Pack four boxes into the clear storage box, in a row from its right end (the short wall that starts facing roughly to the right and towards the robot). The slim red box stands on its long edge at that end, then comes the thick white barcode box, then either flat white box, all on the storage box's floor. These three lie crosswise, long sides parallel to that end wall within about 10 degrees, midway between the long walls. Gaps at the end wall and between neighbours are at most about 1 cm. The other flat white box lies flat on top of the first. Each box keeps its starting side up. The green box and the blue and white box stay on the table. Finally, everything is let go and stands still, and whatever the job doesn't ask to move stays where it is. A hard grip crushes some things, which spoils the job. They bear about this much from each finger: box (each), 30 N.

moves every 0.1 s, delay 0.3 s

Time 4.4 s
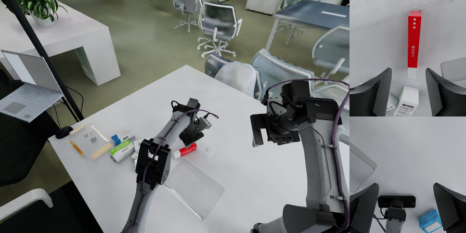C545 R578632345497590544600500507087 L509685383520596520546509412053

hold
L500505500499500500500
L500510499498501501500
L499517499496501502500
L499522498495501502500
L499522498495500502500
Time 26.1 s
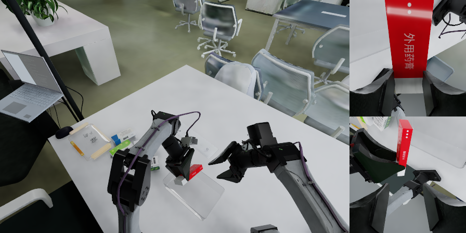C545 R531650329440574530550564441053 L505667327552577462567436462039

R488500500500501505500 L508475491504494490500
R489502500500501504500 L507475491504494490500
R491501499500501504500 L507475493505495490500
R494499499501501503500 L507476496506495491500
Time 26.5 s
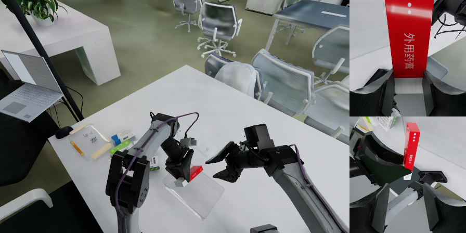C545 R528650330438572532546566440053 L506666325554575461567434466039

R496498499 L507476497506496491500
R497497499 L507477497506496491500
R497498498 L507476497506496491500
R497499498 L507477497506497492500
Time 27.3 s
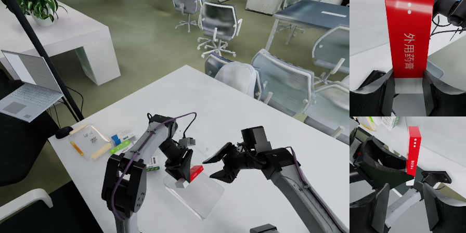C545 R526651330437570533543567440053 L506663324559572464565431469039

hold
hold
hold
hold
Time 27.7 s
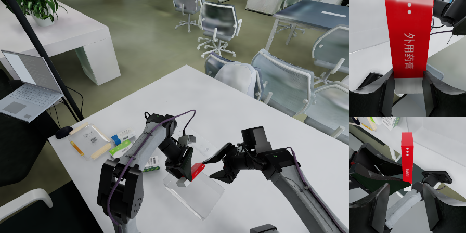C545 R526650330437570533543568440053 L507660323562571467563429468039

R496504500
R493507502
R489512504500499501500
R488514508
R488515511
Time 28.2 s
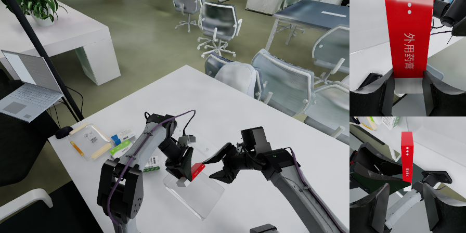C545 R525651330436570533543568440053 L507660323563571467563429468039

R489514513
R493511513
R494510512
R495510511
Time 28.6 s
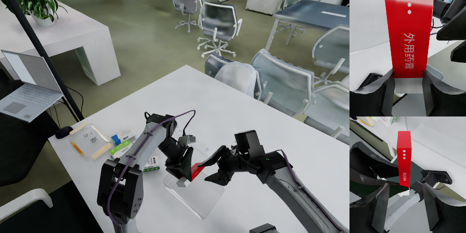C545 R521655329434569531543568441053 L507660323563571467563429468039

R495511510
R495512510
R495511510
R497510509
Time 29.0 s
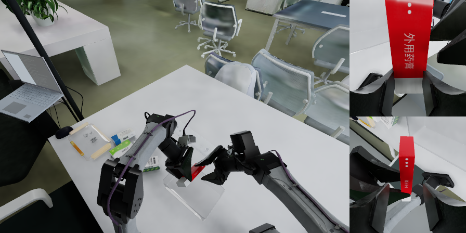C545 R519657331434568532543569442053 L507660323563571467563429468039

R498509509
R499508509
R499508507500502498494
R500507506499501498494
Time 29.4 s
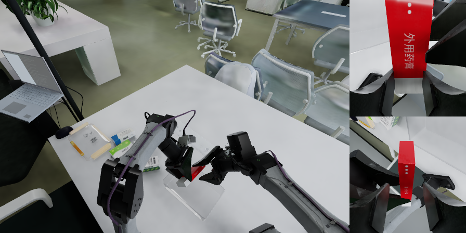C545 R517659332434568532543569442053 L507660323563571467563429468039

R501507506499501498488
R501506506499501498488
R501505506500501498488
R501503505500501498488
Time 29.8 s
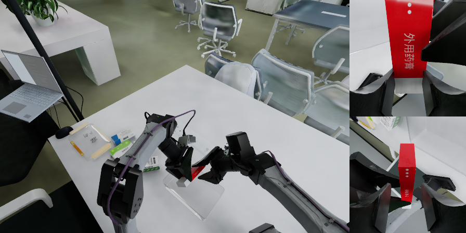C545 R516659332434568532543569442046 L507660323563571467563429468039

R501501504501501499488
R501500503501501499488
R501499502501501500488
R500499501501500500488
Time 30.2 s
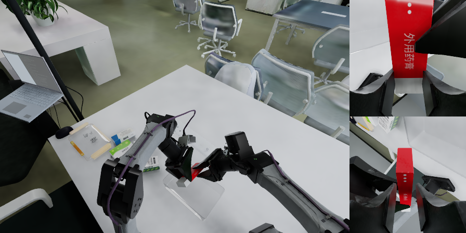C545 R517661333435569531543568440028 L507660323562571467563430468039

R500499501500500500490
R500499501500500500492
R500499501500500500493
R500499501500500500495
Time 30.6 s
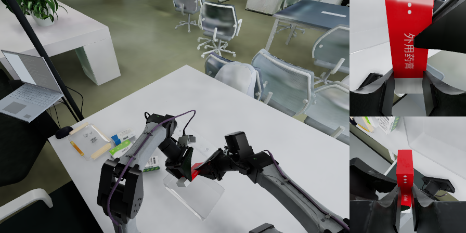C545 R517661334435569532543568440014 L507660323562571467563430468039

R500499500500500500495
R500499500500500500504
hold
hold
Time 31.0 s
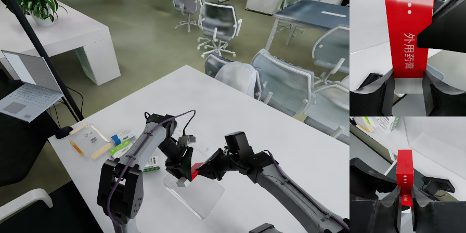C545 R517661334435569532543568440012 L507660323562571467563430468039

hold
L500500500500500500531
L500500500500500500531
L500500500500500500521
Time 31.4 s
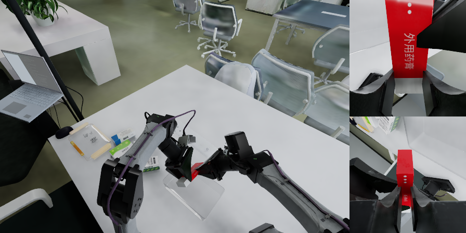C545 R517661334435569532543568440013 L507660323562571468563430468039

R500498500
hold
hold
hold
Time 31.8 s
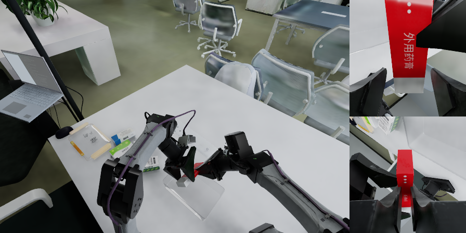C545 R517661334436569532543568440013 L507660323562571468563430468069

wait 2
L496496502503500497500
L492492504506500495500
L485487509512502492500
L479481512518503490500
L474482515521507493500
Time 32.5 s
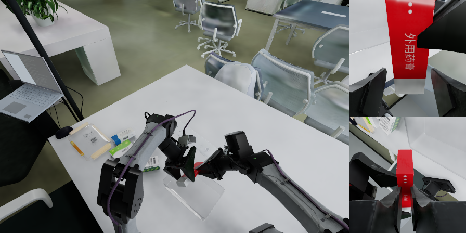C545 R517661334435569532543568441013 L507660324562571468563430467069

L472486517522511497500
R503503497498499497500 L468497521520514505500
R506506495497498493500 L468506521518516512500
R511510492495497487500 L468516521514516516500
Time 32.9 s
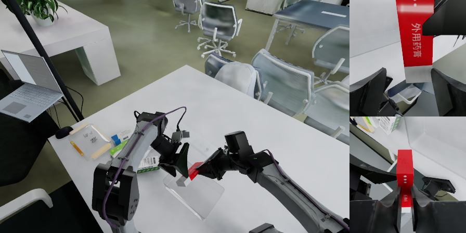C545 R517661334435569532543568441013 L501658328567571476558431457070

R516516489493496481500 L467523522512516519500
R520520486491496477500 L465525523512515520500
R522524482489496475500 L465523524514515520500
R524525480488496474500 L465522527515516519505
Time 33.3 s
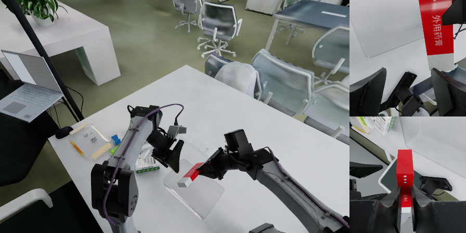C545 R518661333439574529547563439013 L493659335557580483557446438070

R526525479488496473500 L465523532517516518505
R527524479488496472500 L465525535517517518500
R527523479488496472500 L464527536517517519500
R528523479487497472500 L463529536516517519500
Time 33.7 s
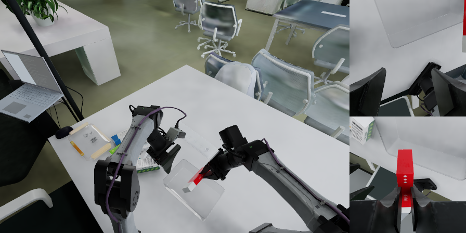C545 R522665331455587520561546435013 L484665340540590486555464425073

R530522478487498471500 L463530536515517519500
R529520479488499473500 L464528536515517518500
R527517480489499476500 L467525535514516517500
R525513483490501479500 L472520531513514514500
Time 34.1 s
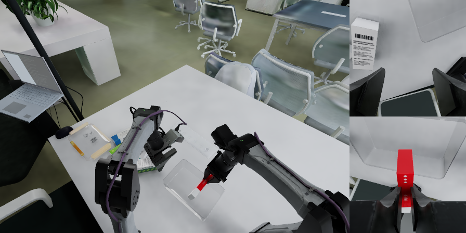C545 R527670327475596509571524434013 L476672347524597495546484413074

R521510486492501483500 L476516529512512512500
R517507487494501487500 L478513526511511510500
R514506488495501489500 L481510523510509509500
R513505489495501490500 L484508521509508508500
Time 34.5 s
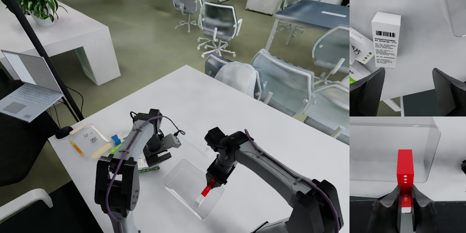C545 R532674324493600500575505434013 L468678353511599503535499406074

R512505489495501491500 L486505519509507507500
R511505490495501492500 L487503517508505506500
R510504490495501492500 L487502516508504505505
R510504490495501493500 L487500516508504505505
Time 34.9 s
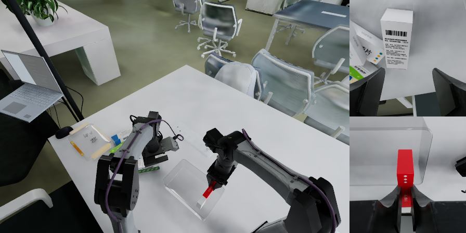C545 R533675323498600499575500433013 L465682357506600508527506404074

R510503490496500493500 L487500515508505505500
R510503490496500494500 L490498514507504504500
R508503491496500494500 L492496512506503504500
R506503493497500496500 L493494512506501503500
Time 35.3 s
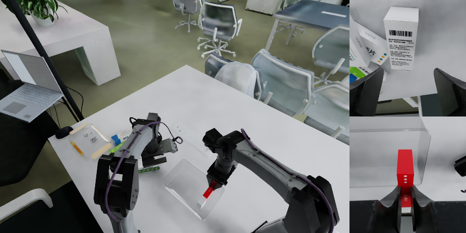C545 R534676323500600498574498433013 L463684358504599510523509403079

R504502496498500497500 L493494510506501503500
R502501498 L493494510505501503500
R501501498 L493494509505501503500
L494495507504500502500
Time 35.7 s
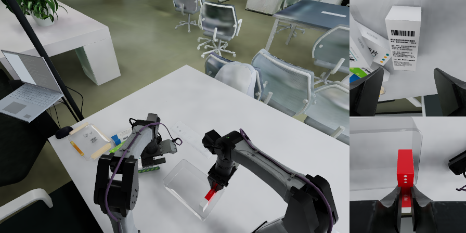C545 R535676321504600495574493433013 L462685359503599511520510403079

L496495506504500501500
L498495504
L500496502
L500497500
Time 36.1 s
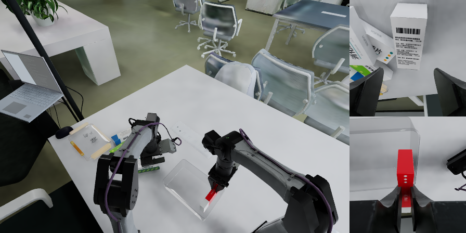C545 R536676320505600494574492433013 L461685361501599514519513403079

hold
hold
hold
hold
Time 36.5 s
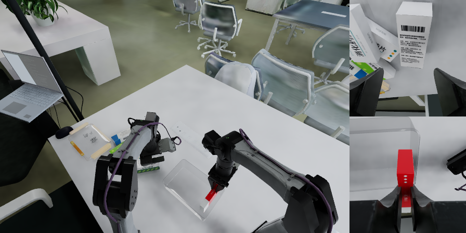C545 R536676320505600494574492433013 L460684362501599516519516403079

hold
R501503500 L501506499498500500500
R501504500 L501511500496500500500
R501506500 L501519500494500500500
R500506501 L501528500491500500500
R500507503 L501534500489500500500
R499506505 L501535500489500500500
R498505506 L502526501492500500500
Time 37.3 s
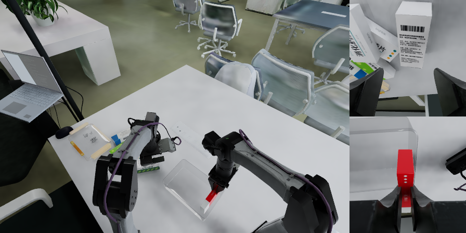C545 R536677319506600493574491433013 L460684362501599516519515403079

R498505506503500502500 L502521502493500499500
R498505506503500502500 L502520503494500499500
R498505506 L503520502493500499500
R498504507503500502500 L503519503494500499500
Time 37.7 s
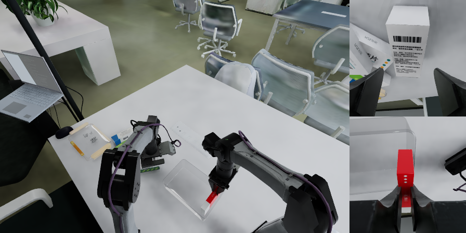C545 R537678319507599492574490433013 L460691361499600508519508402079

R498504507503500502500 L503518504494500499500
R498503506 L503516504495500499500
R498503506 L503514504496500499500
R498503506 L503513504496500499500
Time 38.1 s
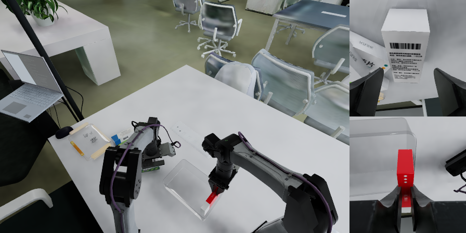C545 R537679319507599492574490433013 L460694361499600505520505402079

R498503506 L503512504496500499494
R499503506 L503512503496500499494
R499502505 L503510503497500499488
R499501505 L503509503497500499488
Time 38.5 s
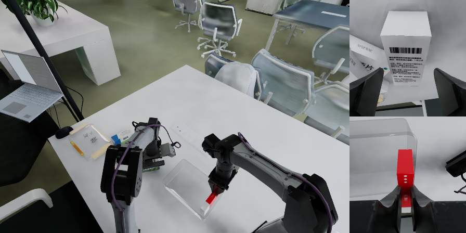C545 R536680319506600493574490433013 L460696361499600503520504402078

R499501504 L503509503497500499488
R499500504 L503509503497500499488
R499500503 L503508502497500499488
R500500502 L502506500498500499488
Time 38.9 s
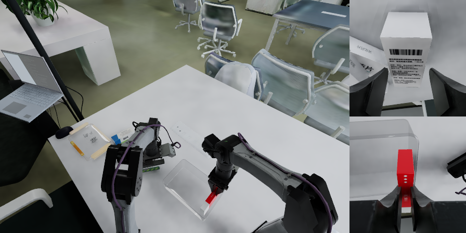C545 R536680319506600493574491433013 L460697361499600503520503402062

L502502499499500499488
L502500500499500499488
L502500500499500499488
L502500500499500499488
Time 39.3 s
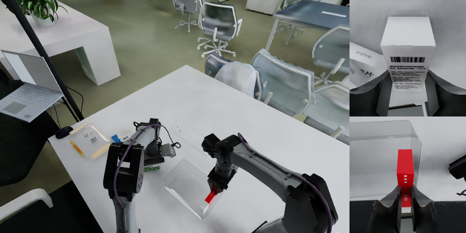C545 R536681320505600494574492433013 L460699362498600501520501402047

L501500498499500499494
L501500498499500499494
L501500498499500499494
L501500498499500499504
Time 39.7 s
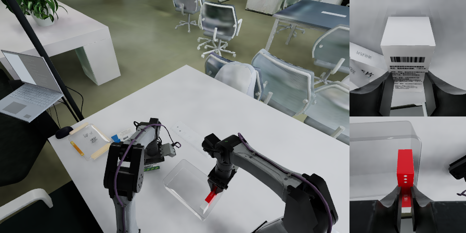C545 R536681320505600494574492433013 L460699362499600501520501402043

L501500498
L501500498
L501500498
L501500498
L501501498
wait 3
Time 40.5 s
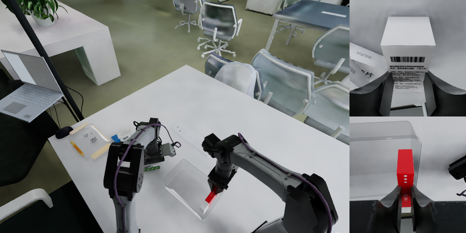C545 R536681320505600495574492433013 L460699362499600501520501402043

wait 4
R499505501
R499510501
R498518503500499499500
R497523505
R497528505
R498530505
R498524505
R498520505
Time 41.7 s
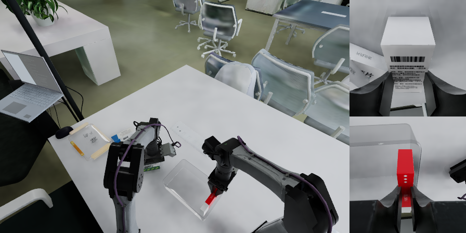C545 R536685320505600494574492434013 L460699362500600501520501402043

R498518505
R500519503
R500516503
R500515503
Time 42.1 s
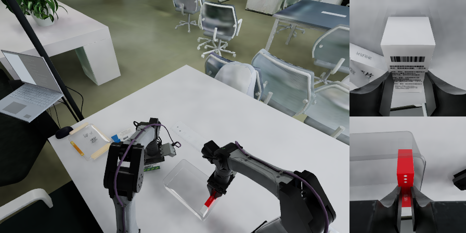C545 R536691320505600495575493434013 L460699362500600501520501402043

R500514503
R500515502
R500513502
R500512502
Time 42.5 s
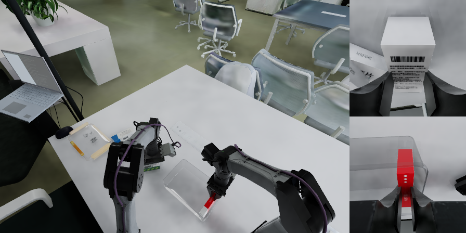C545 R536694320505600495575493434013 L460699362500600501520501402043

R500511502
R501510502
R501508501
R501507501
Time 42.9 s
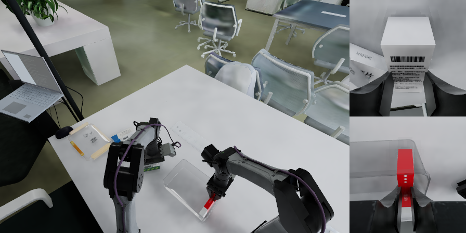C545 R536697320505600496575494434013 L460699362500600501520501402043

R501507501
R501507501
R501505500
R500503500
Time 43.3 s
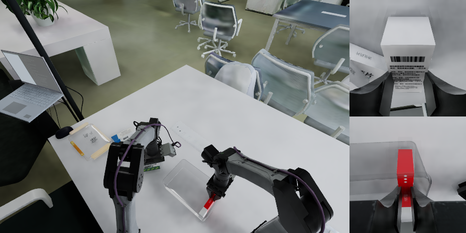C545 R536697320505600496575494434013 L460699362500600501520501402043

hold
hold
hold
hold
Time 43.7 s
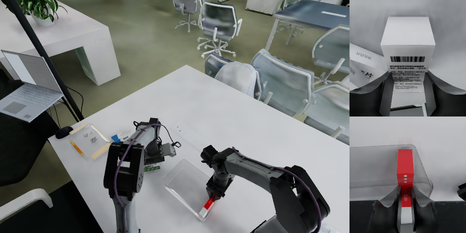C545 R537699320506600495575492434013 L460699362500600501520501402043

hold
R500500500500500500514 L500494497
R500500500500500500513 L501489496
R500494500500500500509 L506475492500499500500
R500488500 L509462489500497500500
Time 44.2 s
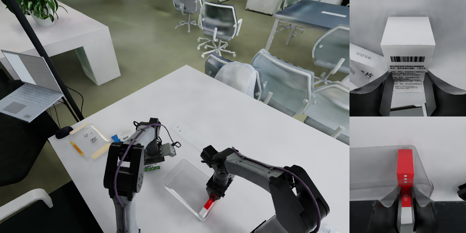C545 R537699320506600495575492434014 L460699362500600501520501402043

R502476501501500500500 L516446489502494500500
R503464502502499499500 L522431493505493500500
R507449505506497499505 L529423495508490500500
R511440507510495499505 L532423490509488500500
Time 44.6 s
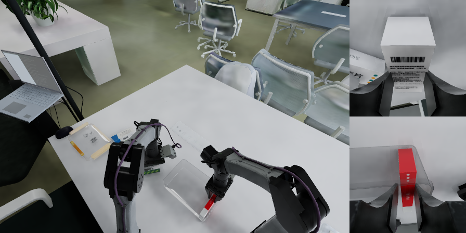C545 R537699320506600495575492434025 L461697357499600492521493402043

R516439506511494498508 L533437484507486500500
R519442504511494497506 L532450479505485499500
R519450503509494496500 L528460481505486499500
R520451503510493497506 L530466483506485499500
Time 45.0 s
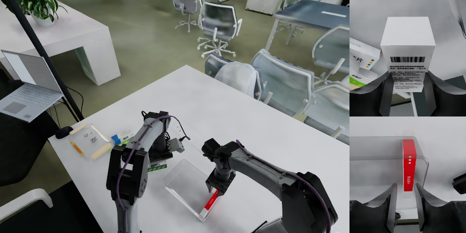C545 R537687323506600502577497436030 L471682354499600492526493404043

R520450504511492497505 L534469484508484498500
R519451505512492498500 L534471486509485497500
R519449505512492498506 L536473486509484496500
R519449505513492498506 L537474486509484496500
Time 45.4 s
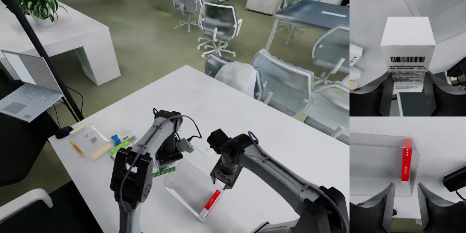C545 R541673325508599512580501440037 L481677346498599487537489408043

R518451505512492498500 L536475487509484496500
R519450505513491498506 L538475486509484495500
R520449506513490498506 L539475486509483495500
R519451505513490499500 L538476488509484494500
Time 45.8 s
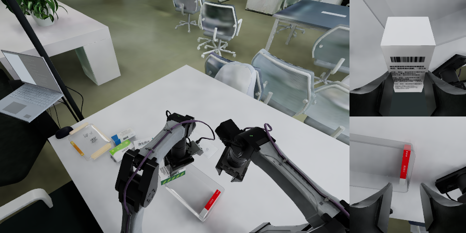C545 R546660328508597524584507447044 L492676339498599486547488412043

R521453506513488499509 L540477488508484494500
R523455507512486498509 L542480487508483493500
R522459508511486498505 L540482489507484493500
R523465511508482498510 L541488488507484493500
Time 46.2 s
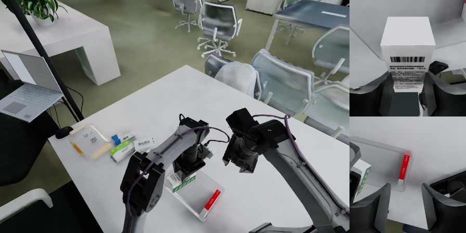C545 R550647332507593535588511455051 L503675332499599485557489419044

R524472513505478498509 L543493490507484493500
R519479512504480499506 L538495495508486492500
R517486514502477498510 L534498501508489492500
R516488514502476498510 L528500506507490492500
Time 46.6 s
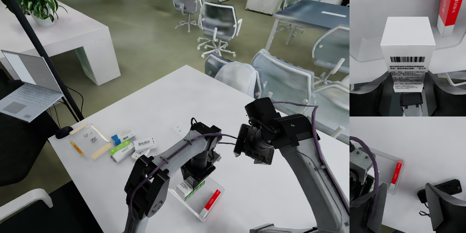C545 R560637335508590543593509464064 L512674324500599485566489426044

R515488515503478498506 L523501507507492493500
R513488514504479499508 L519500509507494493500
R508488512504481499508 L516500509506497494500
R507488512505483500505 L515498510506498494500
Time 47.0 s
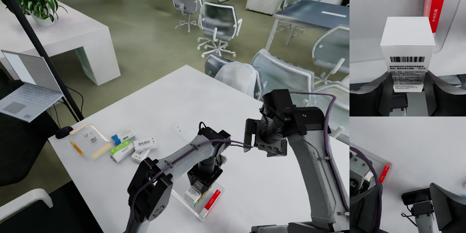C545 R570635339505591541598504479076 L519675320502599486573489432044

R504489510505486500500 L514497511506498494500
R503489509505488501500 L514497511506499493500
R500488508505490501500 L514496511507499493500
R500488509505491502500 L513496510506499494500
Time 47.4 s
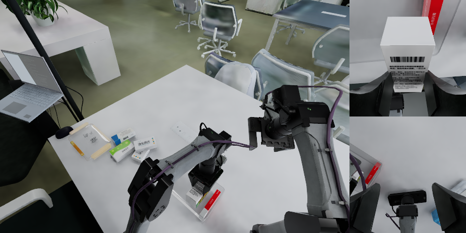C545 R575635342503591540600500493083 L519676320502599486575489434044

R501489508505492502500 L510495508505499495500
R502489508505492502500 L506495506504500496500
R500489507506493502500 L504494504503500497500
R497488506506494502500 L502494503502500498500
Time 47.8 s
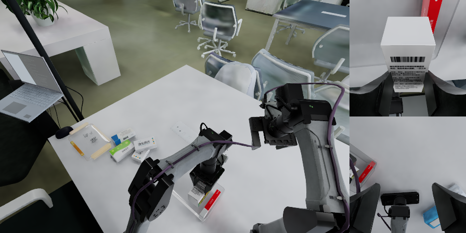C545 R577635344501592540600498500083 L522676321505599489575489435044

R495488505506496503500 L501494502
R494488505506497503500 L500494501
R494488505506498504500 L500495500
R494488505506498504500 L499496500
